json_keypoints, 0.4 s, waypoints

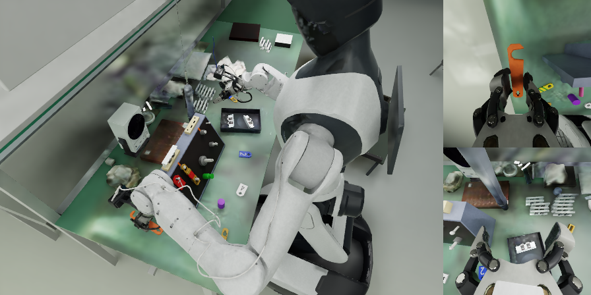R 463 -228 207, 81 16 -56, 17 -98 -3, 120. L 426 439 157, 30 11 -95, -7 -99 -13, 25. Camera 48 628 995, 26 -56 -79, -91 -41 0
{"right": {"points": [366.1, -247.4, 274.9, 451.4, -159.2, 209.7, 475.3, -297.2, 204.9]}, "left": {"points": [390.3, 425.9, 271.1, 424.7, 416.4, 154.4, 427.6, 460.7, 160.2]}}

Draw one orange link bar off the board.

{"left": {"points": [386.1, 421.3, 222.5, 410.6, 417.7, 104.7, 413.0, 437.5, 106.3]}}
